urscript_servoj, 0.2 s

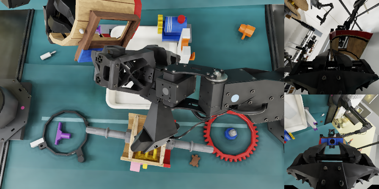R joints 12 7 -15 -46 56 -78, 20 68 386, 48 73 -49, -37 68 63, 47. L joints 49 0 25 -92 105 -15, 81 131 350, -81 -57 13, 44 -46 77, 8. Camera -176 0 785, 30 2 -95, 3 -100 -1
servoj([0.2056, 0.1229, -0.2608, -0.8058, 0.9754, -1.3652]) # right
rq_move(81) # right
servoj([0.8465, 0.0038, 0.4409, -1.5994, 1.8343, -0.2591]) # left
rq_move(226) # left

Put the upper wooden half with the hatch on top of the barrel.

servoj([0.2059, 0.1426, -0.2606, -0.8047, 0.9714, -1.3630]) # right
rq_move(79) # right
servoj([0.8474, 0.0038, 0.4409, -1.5983, 1.8344, -0.2591]) # left
rq_move(255) # left
